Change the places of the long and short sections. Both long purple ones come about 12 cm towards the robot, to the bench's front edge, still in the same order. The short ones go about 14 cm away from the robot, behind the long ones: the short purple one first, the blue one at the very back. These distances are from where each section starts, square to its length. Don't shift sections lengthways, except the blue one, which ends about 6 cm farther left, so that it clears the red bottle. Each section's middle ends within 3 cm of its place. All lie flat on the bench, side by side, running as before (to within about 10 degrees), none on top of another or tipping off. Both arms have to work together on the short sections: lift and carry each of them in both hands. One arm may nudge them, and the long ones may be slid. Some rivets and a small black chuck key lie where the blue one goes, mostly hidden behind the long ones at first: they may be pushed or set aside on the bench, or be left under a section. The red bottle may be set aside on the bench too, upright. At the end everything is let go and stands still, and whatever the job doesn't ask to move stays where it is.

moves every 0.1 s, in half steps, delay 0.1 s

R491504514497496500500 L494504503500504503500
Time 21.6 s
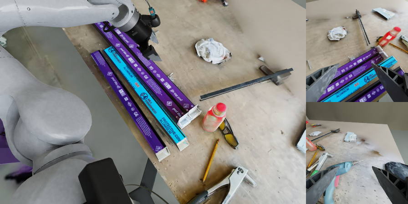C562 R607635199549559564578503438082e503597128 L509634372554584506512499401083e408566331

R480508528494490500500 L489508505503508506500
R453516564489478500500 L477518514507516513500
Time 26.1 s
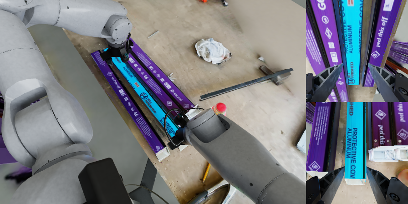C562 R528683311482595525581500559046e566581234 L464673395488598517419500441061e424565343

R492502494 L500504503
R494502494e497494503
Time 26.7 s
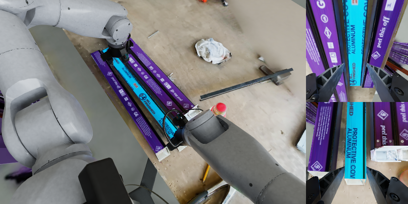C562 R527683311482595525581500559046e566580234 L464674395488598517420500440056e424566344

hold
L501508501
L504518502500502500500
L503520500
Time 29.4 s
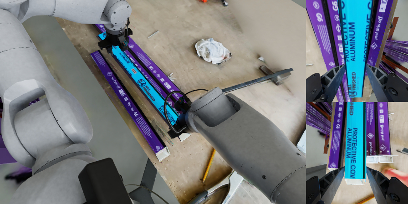C562 R527663317481595525581501559047e562567235 L464662402488598516419500441046e425562342

R507496618 L500498613500496500490
R506498616 L499500609
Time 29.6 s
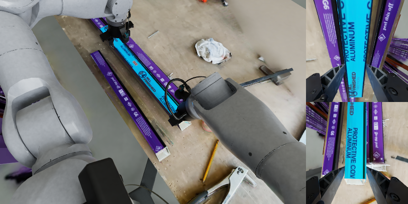C562 R528662327481595524580501560047e557568242 L465661412487598517419500441046e427570346

R503498605 L498506599
R500520578 L497528575e595492531
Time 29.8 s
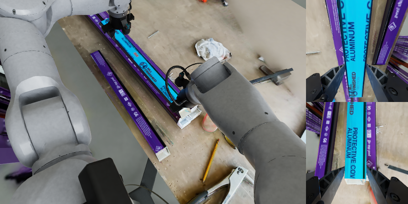C562 R529662337481595524580501560047e551571250 L465661421488598517420500440046e431576350

R497540558 L499546562e598500528
R494554528 L496562531
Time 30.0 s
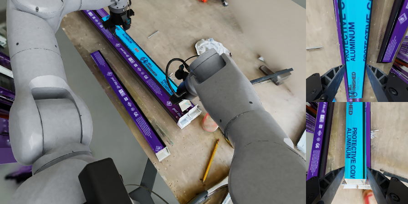C562 R530665344482595525580500560047e546576256 L466664428490598516420502440046e439576352

R491554511 L491560511501498507490
R496542504e504544502 L493544501
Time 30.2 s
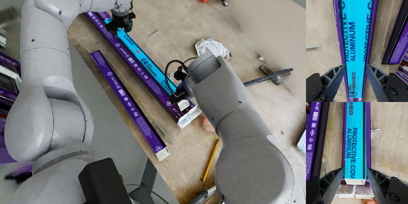C562 R529670346482595524580500560047e544581258 L465670431489598516420501440046e445577354

R498528504e507538499 L494528503
R496510504503500503519 L496512501500500500518
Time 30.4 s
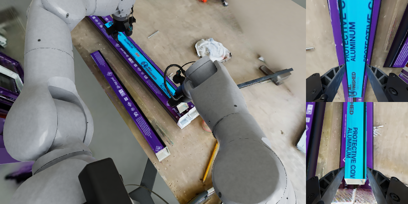C562 R529675346482595524580499560047e544584258 L465674431487598516421500439046e447579354

R500500503501500501519 L499502501500500500518
R503498503500500500514 L500498500500500500514
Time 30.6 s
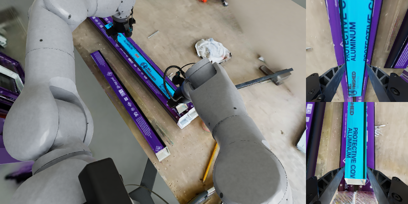C562 R528676346481595524580500561056e544586258 L465675431487598517421500439056e447579354

R507494507
R506494506
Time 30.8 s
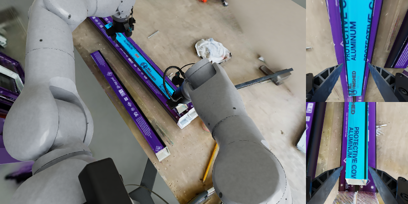C562 R528676346481595524579501561064e544586258 L465675431487598517421500439063e447579354

R506496506
R506496506
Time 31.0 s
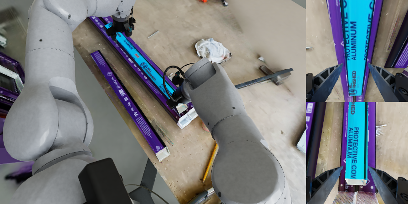C562 R528676346481595524579501561064e544586258 L465675431487598517421500439063e447579354

R506494506
R506494506
R506494506
R506494506
R506494506
R506494506
R506494506
R506494506
R506496503
R504498502
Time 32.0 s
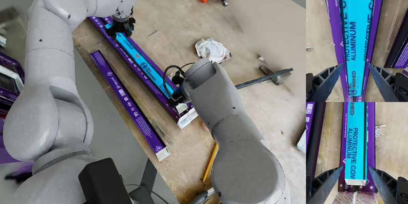C562 R528676346481595524579500561064e544586258 L465675431487598517421500439063e447579354

hold
hold
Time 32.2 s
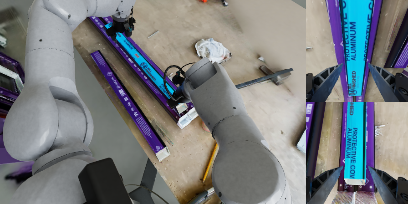C562 R528676346481595524580500561064e544586258 L465675431487598517421500439063e447579354

hold
R501482501 L500486500
R501468501 L500472500
R489450491 L506456506503500500495
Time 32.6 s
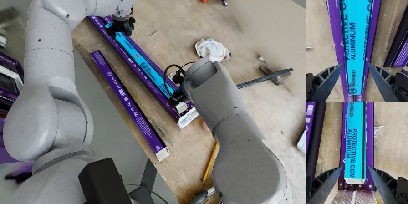C562 R528674347481595524580500561064e544585258 L465673431487598517421500439063e446578354

R478442480501502501500 L511448509504500502495
R456460459503502500500e542470463 L522466515508500506481
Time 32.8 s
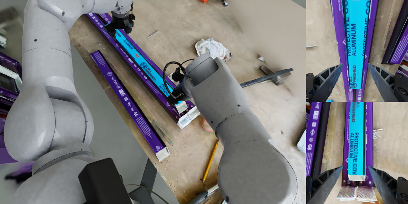C562 R527669345481595524580500560064e546582257 L465669431487598517420500439060e446577354

R440484443503504500500 L531486521513500507484
R414498424500504506505 L536500521514502512473
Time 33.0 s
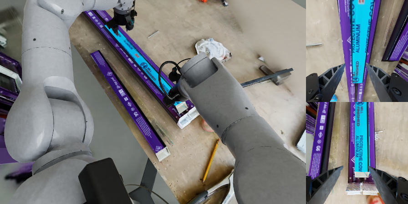C562 R523666342483595526581498559064e550579253 L467666433485597521421500439048e447576354

R409500419500504506505 L539502524515500513480
R410500420501502504506e522484474 L539502524515500513474
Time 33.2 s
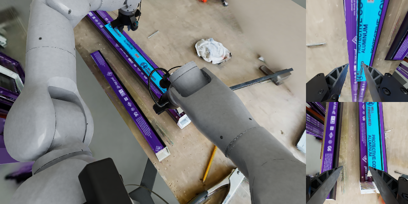C562 R514666334483595527582498557066e554579249 L471666435481595525420500439031e452575354

R416502423501502504500e509470483 L535502522514500512483
R443516441 L528518518511500509482
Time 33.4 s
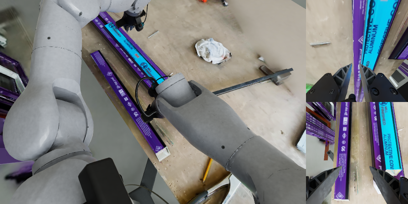C562 R505666327481594528583500555070e557579247 L475666437477592530421500439014e457576354

R454530455500500500500 L522532515508500506490
R474534475 L508536506504500504500
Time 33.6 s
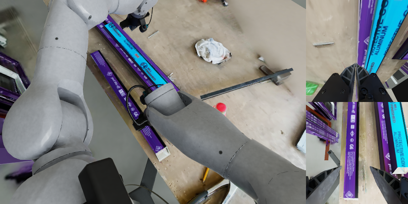C562 R500667322482594529583499555070e557577246 L478668439475591533420500439000e461577355

R488532487e488492511 L503530503
R497518497e488484508 L499516501
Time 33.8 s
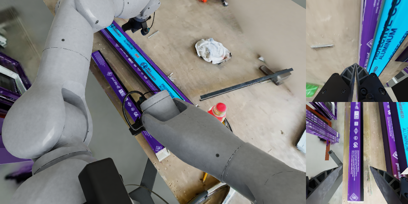C562 R497671320481594529584500555070e557578247 L478671439474590534420500440000e464579355

R503506500 L500506503
hold
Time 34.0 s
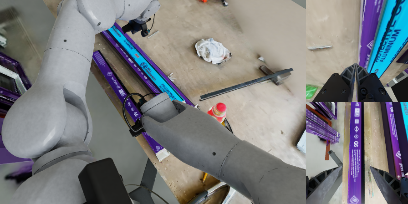C562 R497672319481594529583500555070e556577247 L478673439473590534420499440000e464580355

hold
hold
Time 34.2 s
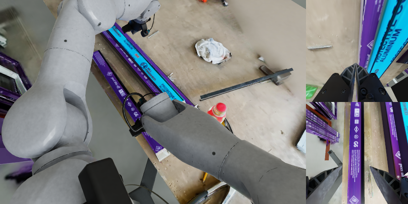C562 R497672319481594529583500555070e555577248 L478673439473590534420499439000e464581355

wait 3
R500512500 L501510501
R503524500 L501522501
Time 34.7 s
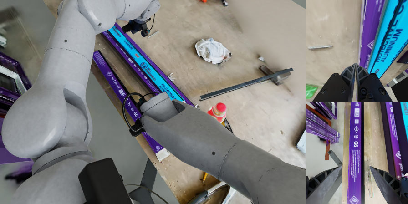C562 R497672320481594529584500555070e555577248 L479673440473590535420500439000e465581355

R501540499 L500536500
R499548499 L499544499
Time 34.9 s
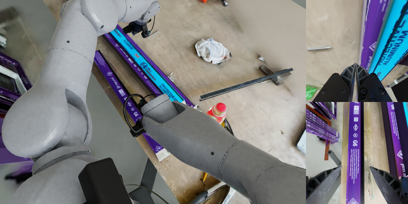C562 R498675320482594529584499555070e555579248 L479675440474590535421500439000e466583355

R497540497 L497538497
R496530498 L496528498
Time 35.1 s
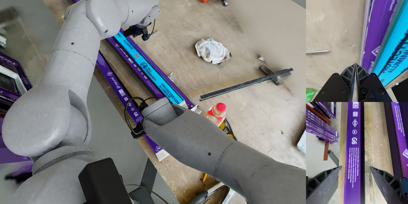C562 R498680320482594529584500555070e555581249 L479680440474590535421500439000e467585355

R497514500500500500460 L497514500
R499506499500500500460 L499506499e509498497
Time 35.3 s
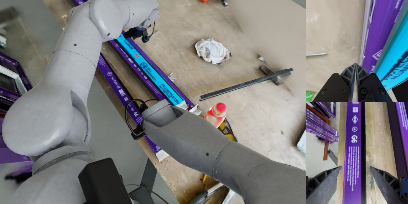C562 R498682320482594529584500555064e554583250 L478682440473590535421500439000e468587355

R499500499500500500472 Le507494499
R499500499500500500482
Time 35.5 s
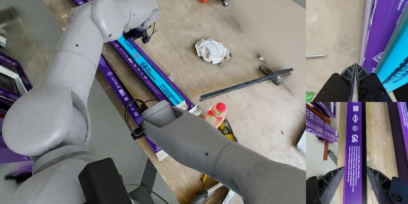C562 R498682320482594529584500555049e554583250 L479683440474590535421500439000e469587355

R499500499500500500481
R499500499500500500481
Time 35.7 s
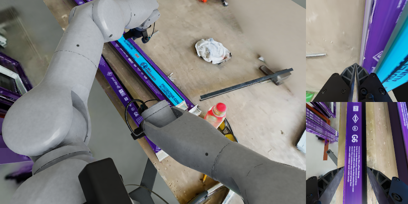C562 R498682320482594529584500555050e554583250 L478682440473590535421500439000e469587355

R494500497500498500490 L486500491
R490500493500494500490 L474500481
R485502490500490500490 L457500469
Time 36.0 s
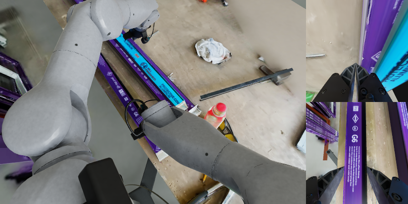C562 R497682319482594529583499555050e554583250 L478682439474590535420500440000e467585355

R482502487500488500490 L446500461
R482500487500488500490 L440504458
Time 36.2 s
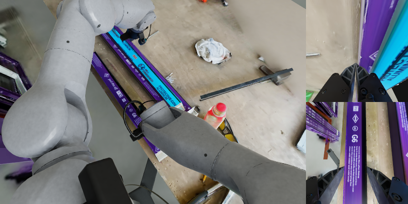C562 R496682319481594528581499558050e554583250 L474682436474590536420501440000e462581355

R482500487499490501490 L444504459499496499500e448466495
R489500491499492501490 L451504463e458474493
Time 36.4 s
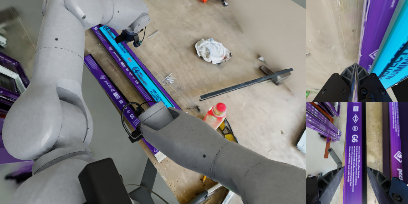C562 R494682317479594527579500561050e554582250 L469682433474590536420501440000e456577355

R496500496 L455502468
Re504510496 L462504472
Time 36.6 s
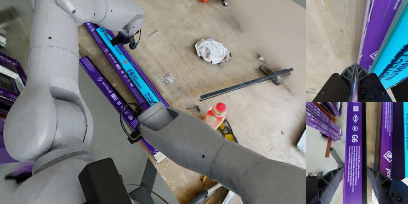C562 R494682317478594526578500563050e554582250 L464682430474590536421501439000e452575354

Re504510496 L465504475
L462506472
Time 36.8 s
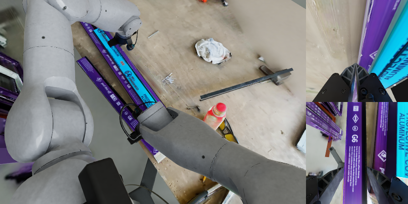C562 R493682316478594526577500564050e554583250 L462681428475590536421502439000e448573353

L461506471
R503502503 L464508471
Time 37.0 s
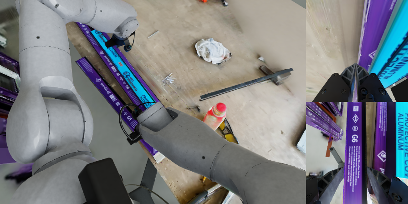C562 R493682316478594526577501564050e554583250 L459681426475590536421502439000e445572353

R506502503 L467508474
R506502503 L476508481
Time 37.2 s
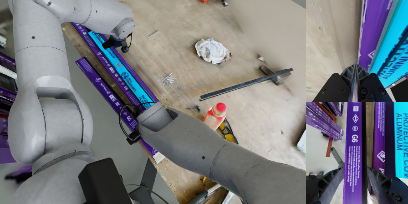C562 R492682316477594526577501564050e554583250 L457681425475590537421502439000e442571352

R507502504 L485508487
R507502504 L490508490
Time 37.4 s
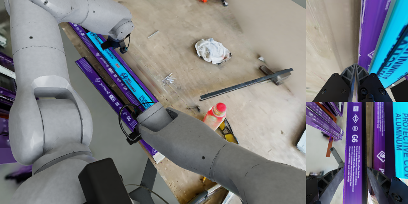C562 R492682316477594526577501564050e554583250 L455681424475590536421502439000e441571352

R507502504 L490508490
R507502504 L490508490
R507502504 L490508490
R507502504 L490508490
R507502504 L490508490
R507502504 L490508490
R507502504 L490508490
R507502504 L490508490
R507502504 L490508490
R507502504 L490508490
R507502504 L493492493
R507502504 L494474494
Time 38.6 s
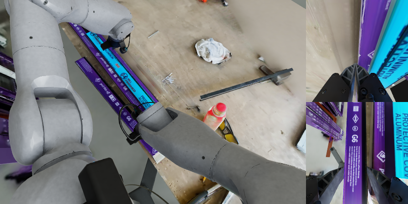C562 R492682316477594526577501564050e554583250 L455681424475590536421502439000e441570352

R507502504 L501442499
R507502504 L508420506
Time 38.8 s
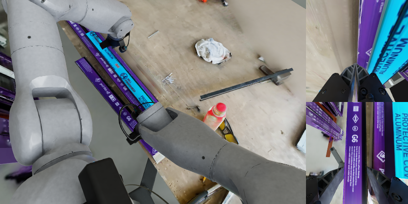C562 R492682316477594526577501564050e554583250 L455678422473590534421500438000e441568351

R507502504 L507426490500500497514
R507502504 L495446463496500496510
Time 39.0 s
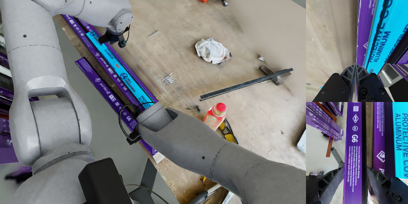C562 R492682316477594526577501564050e554583250 L455670422473590534421500438001e440563349

R507502504 L476474426492500494522
R507502504 L468486406490500490515
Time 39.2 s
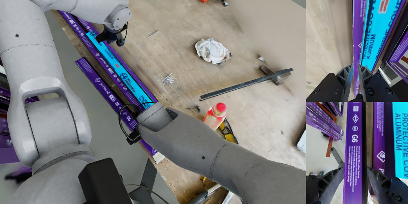C562 R492682316477594526577501564050e554583250 L454667417474591532421499438013e438558346

R507502504 L460494389489498488527
R507502504 L459494387490498490519
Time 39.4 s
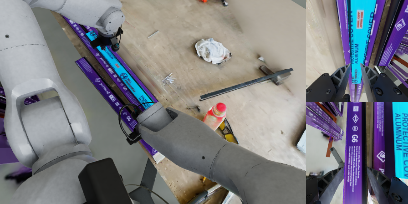C562 R492682316477594526577501564050e554583250 L450666406478593528422500438028e435552341

R507502504 L460494394489498491525
R507502504 L463496400489498491516
